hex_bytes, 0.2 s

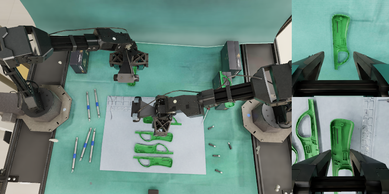R 41 843 201, -19 98 2, 7 0 100, 30. L -66 811 417, 2 100 2, -100 2 3, 49. Camera 890, 0 94 33, 100 0 0

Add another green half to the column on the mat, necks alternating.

8628038518088007ECB527F98098727F98028083D5
